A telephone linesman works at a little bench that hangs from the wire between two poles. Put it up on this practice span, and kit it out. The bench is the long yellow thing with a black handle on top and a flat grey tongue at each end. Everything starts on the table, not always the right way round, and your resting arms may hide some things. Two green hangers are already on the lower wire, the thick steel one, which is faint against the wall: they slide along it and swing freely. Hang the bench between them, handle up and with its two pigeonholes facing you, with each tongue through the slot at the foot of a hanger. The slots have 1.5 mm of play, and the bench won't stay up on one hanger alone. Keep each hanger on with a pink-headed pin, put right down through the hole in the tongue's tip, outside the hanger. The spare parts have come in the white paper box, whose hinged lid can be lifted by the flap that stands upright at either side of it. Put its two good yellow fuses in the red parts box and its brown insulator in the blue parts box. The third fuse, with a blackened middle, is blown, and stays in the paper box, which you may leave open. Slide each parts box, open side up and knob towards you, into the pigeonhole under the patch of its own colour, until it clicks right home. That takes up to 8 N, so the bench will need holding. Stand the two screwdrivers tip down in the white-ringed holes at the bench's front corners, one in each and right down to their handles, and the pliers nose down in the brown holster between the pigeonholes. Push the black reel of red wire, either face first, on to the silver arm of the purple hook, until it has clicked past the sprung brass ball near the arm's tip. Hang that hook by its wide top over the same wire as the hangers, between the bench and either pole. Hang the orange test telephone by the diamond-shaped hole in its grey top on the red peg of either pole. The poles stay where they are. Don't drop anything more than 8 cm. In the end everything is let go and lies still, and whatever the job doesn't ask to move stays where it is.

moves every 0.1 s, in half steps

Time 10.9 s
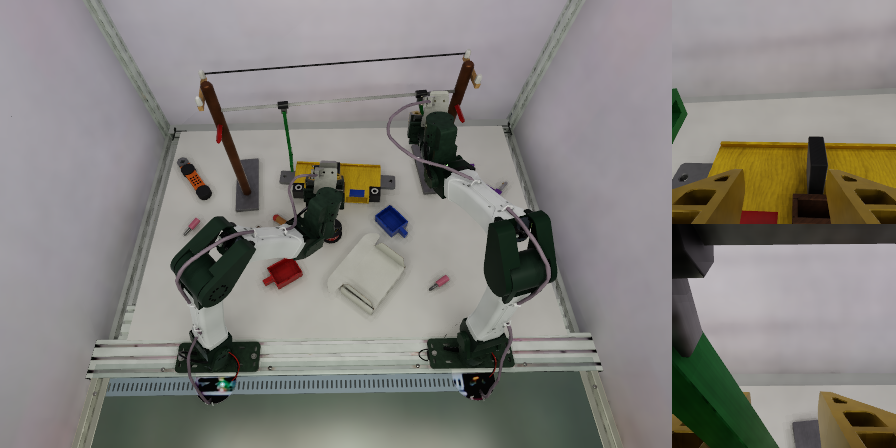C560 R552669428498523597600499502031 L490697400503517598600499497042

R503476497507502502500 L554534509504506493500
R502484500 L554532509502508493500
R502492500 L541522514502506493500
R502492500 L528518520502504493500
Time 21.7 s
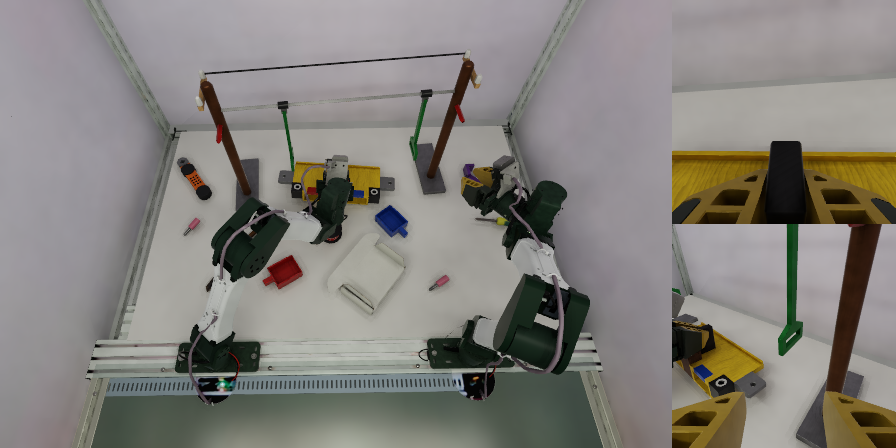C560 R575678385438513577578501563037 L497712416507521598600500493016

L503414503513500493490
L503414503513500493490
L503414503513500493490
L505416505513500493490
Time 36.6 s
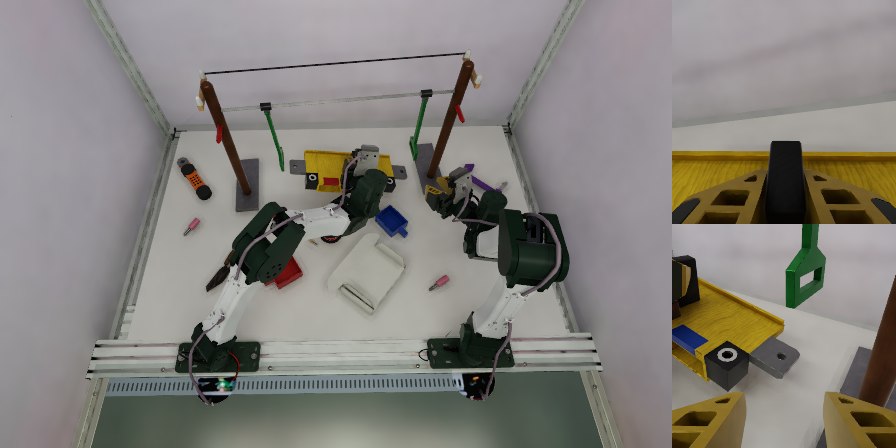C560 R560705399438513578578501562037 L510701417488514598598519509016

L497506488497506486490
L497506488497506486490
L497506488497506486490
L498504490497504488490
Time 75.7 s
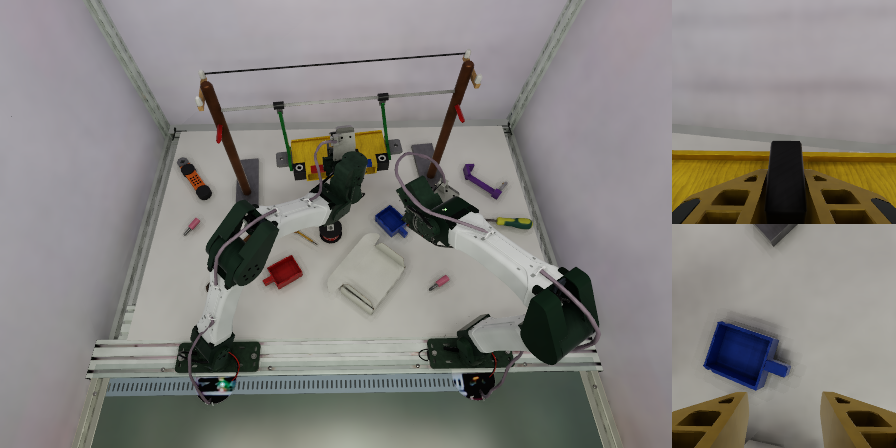C560 R550702369507583555582527449034 L499685419489511599599495512016

R548546413453518502500 L518496497
R552548406447520503500 L518496497
R557552399444522506500 L516496498
R562550389438526510505 L512496497
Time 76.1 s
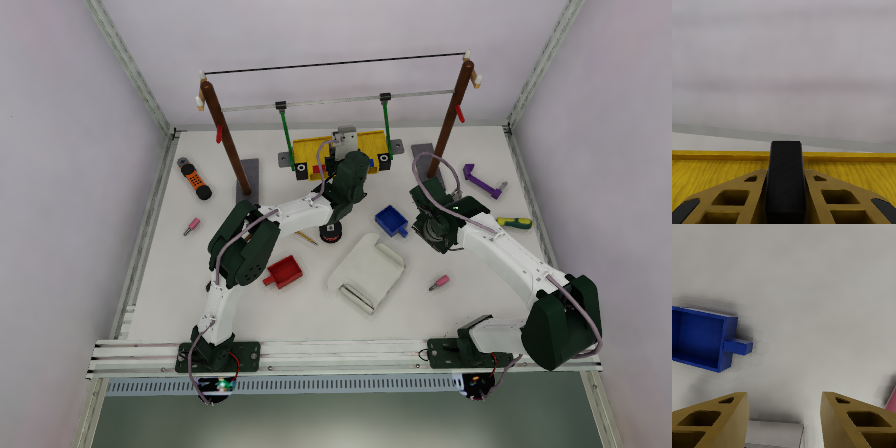C560 R557707361504592538572524435035 L500685419489511599599495512016

R560546381437526510505 L508496498
R554542379435522512500 L506496499
R549540378434520515500 L506496499
R544540379433520513500 L506496499
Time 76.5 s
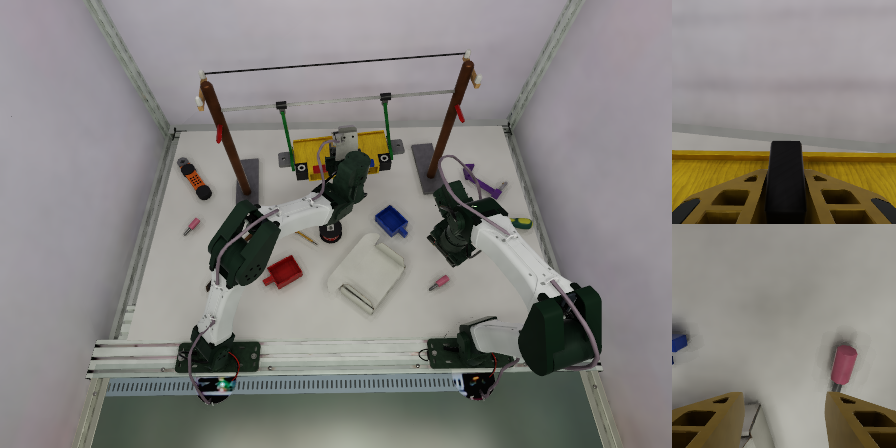C560 R564712351499598521561517422038 L500685419489511599599495512016

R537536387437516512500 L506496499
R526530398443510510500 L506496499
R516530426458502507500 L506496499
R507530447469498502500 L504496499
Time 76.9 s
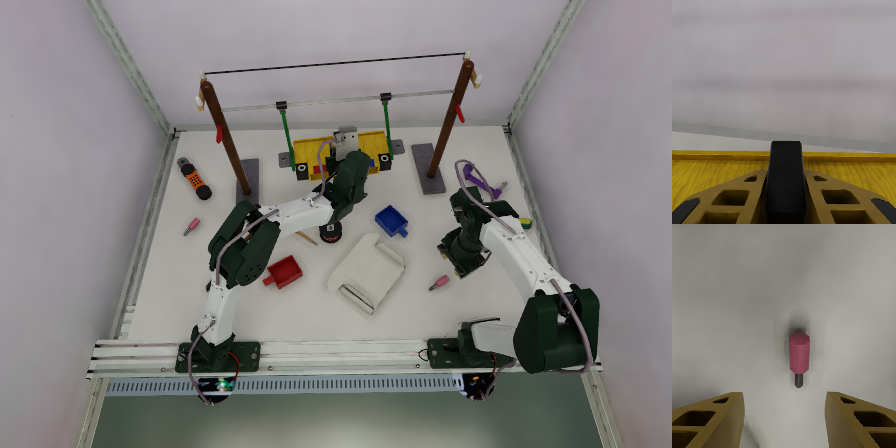C560 R569717343493600505551508414038 L500685419489511599599495512016

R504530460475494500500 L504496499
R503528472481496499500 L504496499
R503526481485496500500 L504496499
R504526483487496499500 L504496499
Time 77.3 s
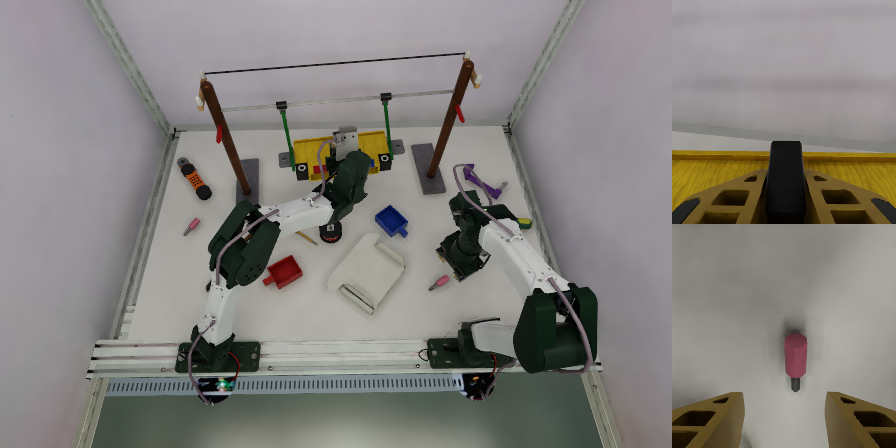C560 R569719343492600505551509414038 L500685419489511599599495512016

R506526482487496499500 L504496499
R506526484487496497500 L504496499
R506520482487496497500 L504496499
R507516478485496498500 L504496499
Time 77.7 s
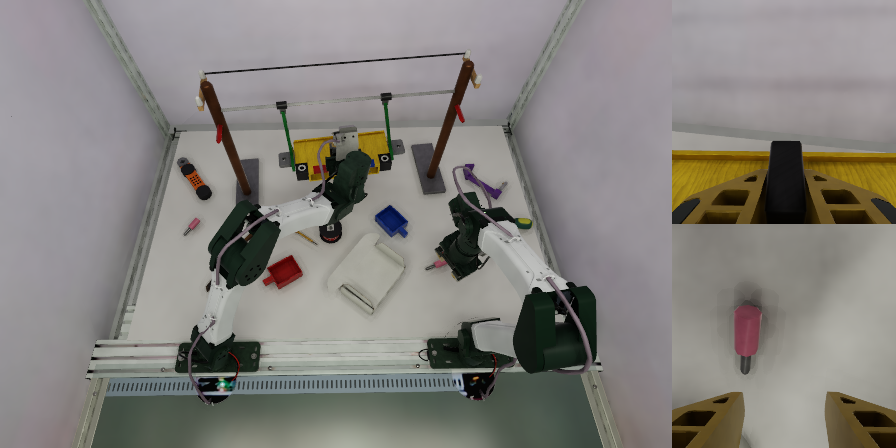C560 R569721345491599509551512415038 L500685419489511599599495512016

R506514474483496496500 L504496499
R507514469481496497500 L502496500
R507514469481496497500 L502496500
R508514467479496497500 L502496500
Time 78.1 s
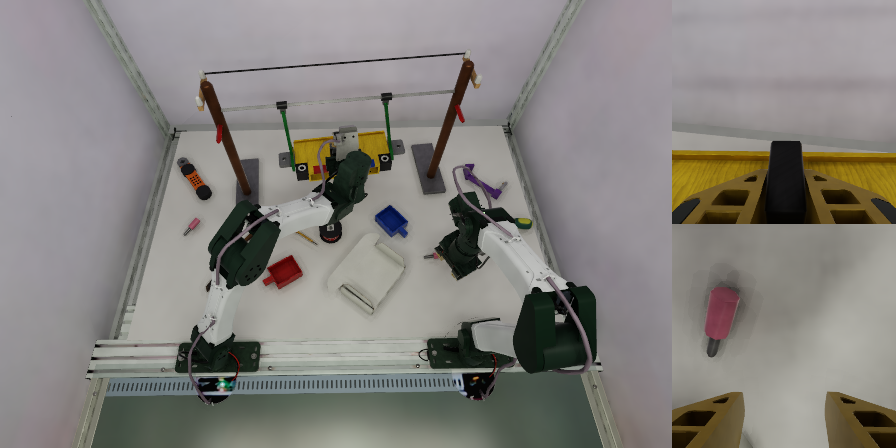C560 R569721345491599509551513415038 L500685419489512599599495512016

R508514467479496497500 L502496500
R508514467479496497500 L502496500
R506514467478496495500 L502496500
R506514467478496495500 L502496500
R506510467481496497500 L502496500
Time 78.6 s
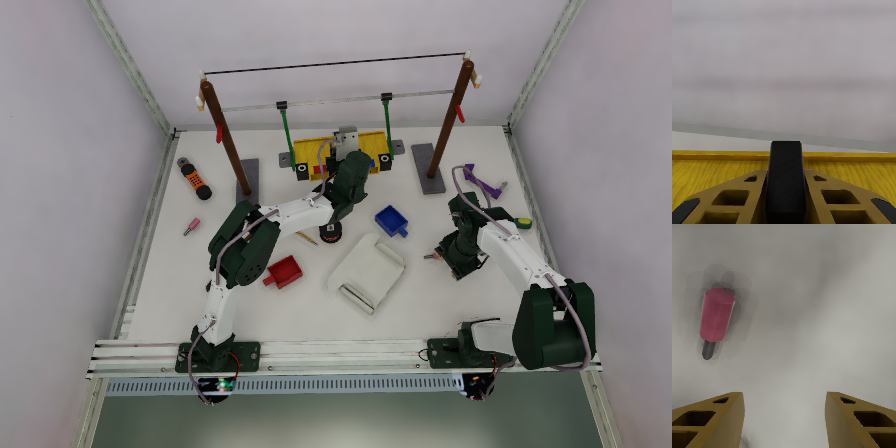C560 R569722345491599508551511415038 L500685419489512599599495512016

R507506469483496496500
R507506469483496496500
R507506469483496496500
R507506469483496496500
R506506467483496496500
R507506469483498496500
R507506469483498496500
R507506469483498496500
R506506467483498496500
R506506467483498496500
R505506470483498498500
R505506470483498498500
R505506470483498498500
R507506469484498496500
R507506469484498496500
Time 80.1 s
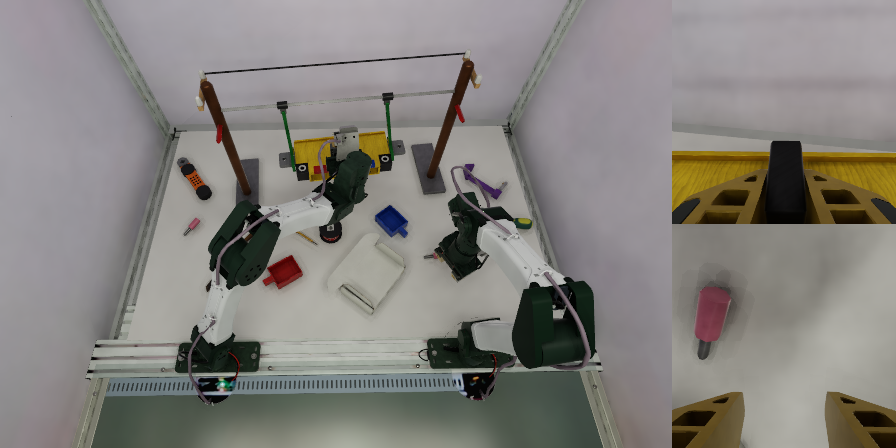C560 R569722344491599506551510415038 L501685418489512599599496512016

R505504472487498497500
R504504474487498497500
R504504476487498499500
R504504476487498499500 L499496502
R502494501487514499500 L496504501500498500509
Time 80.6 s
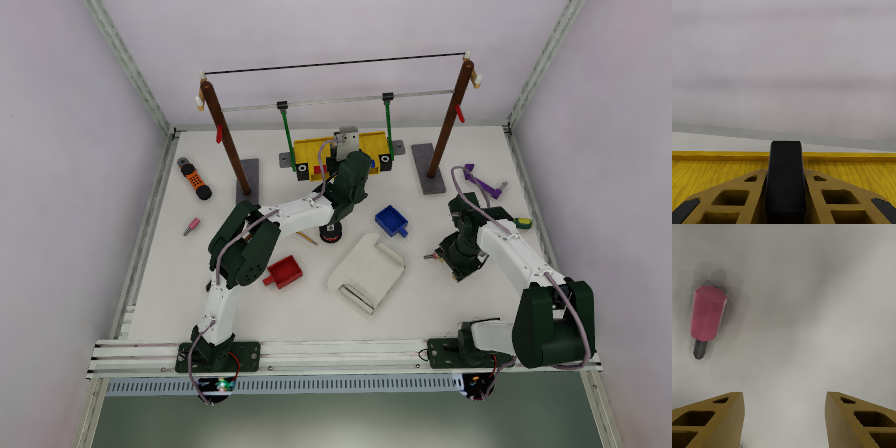C560 R569723344491600505551509415038 L501685418489512599599496512016

R503484526487532499500 L494510501498498499500
R501480551489548499500 L491516504496496499514
R500476566496556499500 L489520505496496501513
R501490551491558498500 L481530507493494504522
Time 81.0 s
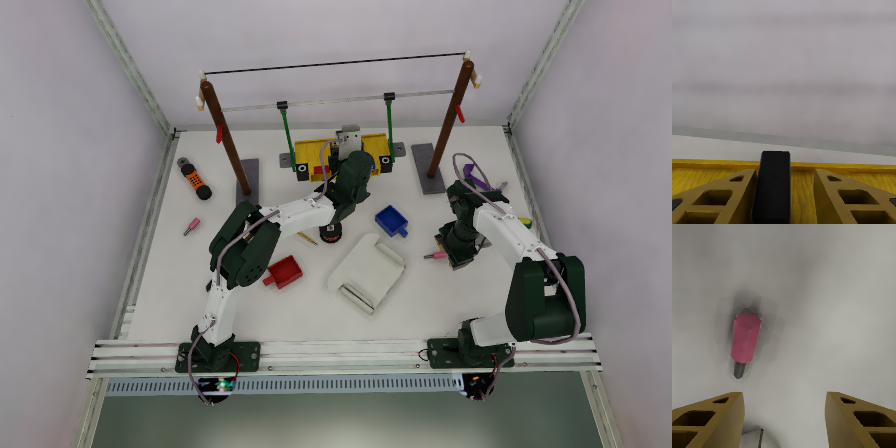C560 R569721352492600504535506406038 L502683418490510599599494511032

R503502536487560497500 L471546509489494507515
R503506526489546499500 L468540481489494507508
R502504524498534500500 L469532452489494507500
R501502527504524501500 L466526424490494509500
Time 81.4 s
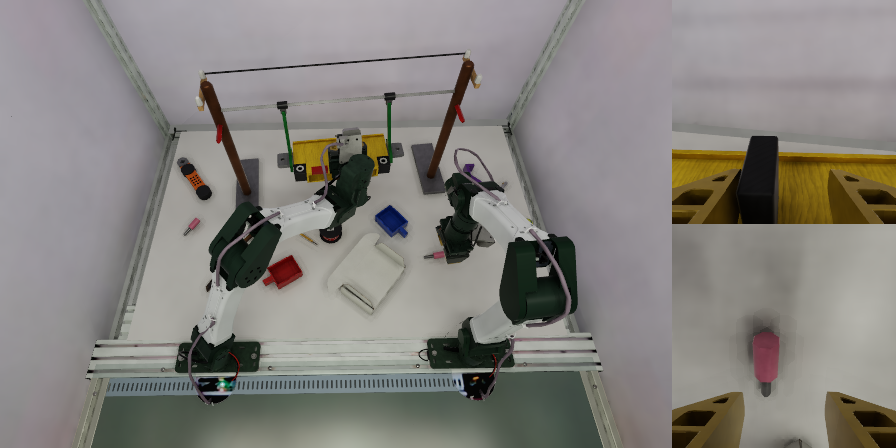C560 R570723356493600501516502401038 L503685415491511599599495510043

R498498525506516500500 L465514435491492506500
R499498521504510499500 L460498432495488503500
R500496515502508500500 L455502429495486505500
R499496511 L449516428492484508500
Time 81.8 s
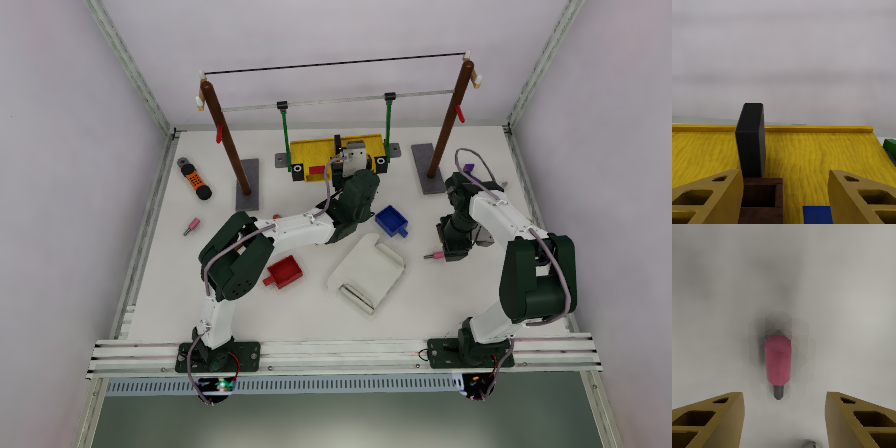C560 R569724357493600503512504401038 L505683405493511599600494507043

R499494511 L450518426490486511500
R499494511 L445520429488486511500
R499494511 L419536434479490516500
R499496511 L400548439471494518500
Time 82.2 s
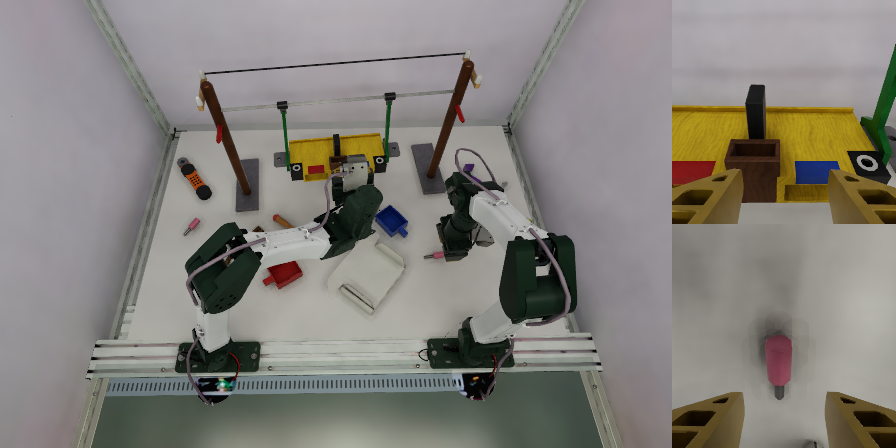C560 R569724357493600503511504401038 L505681391495513599600493506043

R499494511 L381558446466496521500
R500496506 L379566448462498522500
R500496506 L380574450458502523500
R500496506 L394576463462500522500
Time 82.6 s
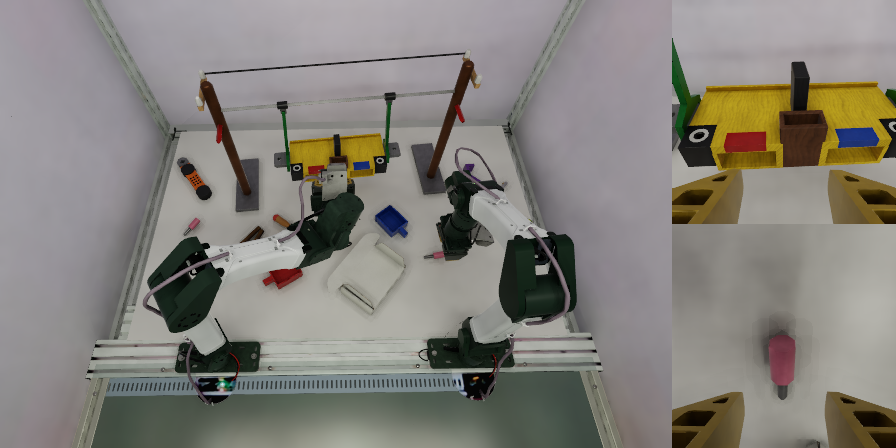C560 R569724358493600503511504401038 L493681384498522597600496503043

R500496506 L393582461458500523500
R500496506 L393586453456502524500
R500496506 L384590443453506526500
R499496504 L394582449458504523500
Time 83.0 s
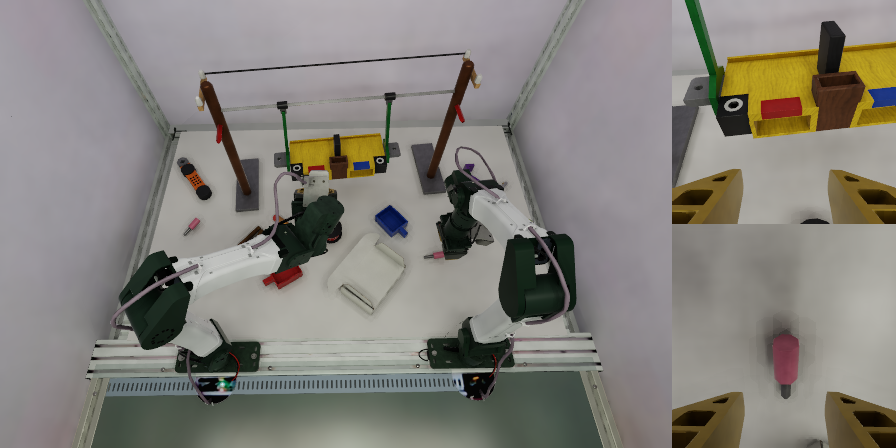C560 R569723358493600504510504401038 L483684379502535594600501498043

L394580449457504525500
L392588447453508526500
L382594443452508531500
L377594440450512529500
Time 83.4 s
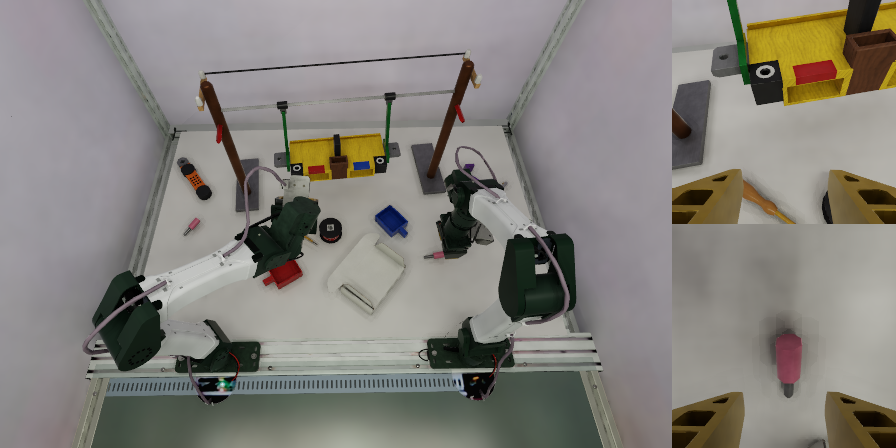C560 R569723359493600504510505401038 L473687374505546589600503493043

L379594440446514530500
L384596441445514528500
L383588445443518527500
L381582448442522525500
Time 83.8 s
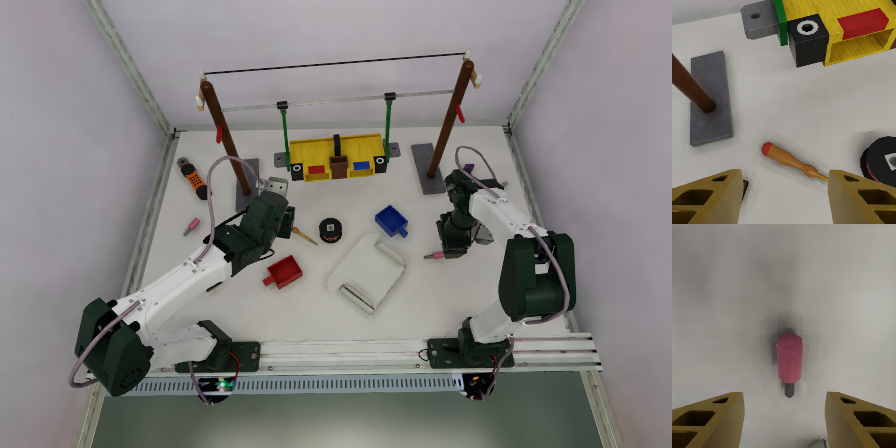C560 R569723359493600504509505401038 L459691372507560580599507487043

L398572450448520522500
L410580449445524520500
L419584450440526517500
L429576456448520513500
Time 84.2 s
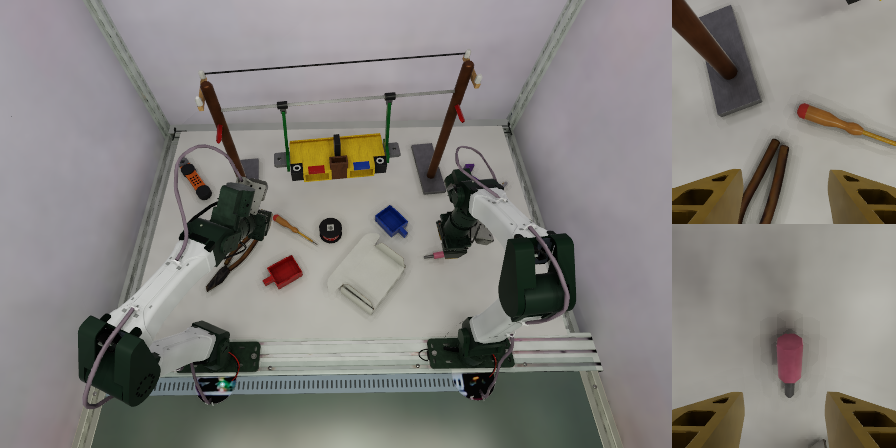C560 R569723359493600504509505401038 L445696371507573567597510479043

L426574461445520512500
L423576458443524510500
L422568460445522510500
L417566459444522508500
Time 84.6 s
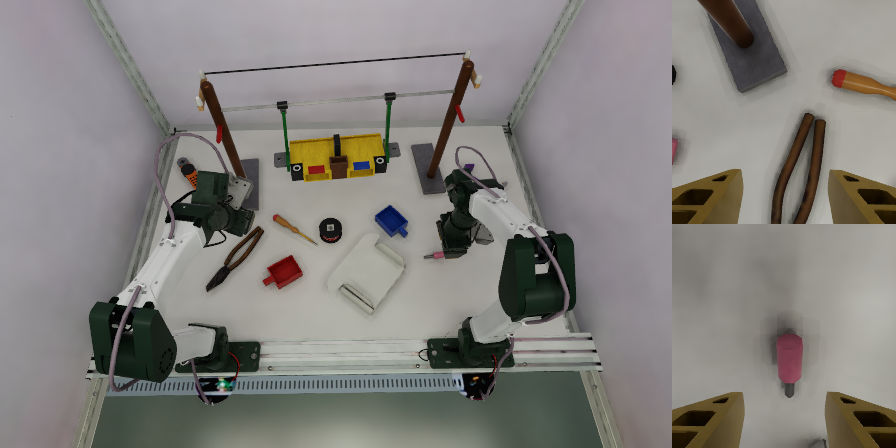C560 R569723359493600504509505401038 L434702373507584553595511470043

L421564458441524505500
L421562458443522504500
L423560458443522504500
L424558453441522505500
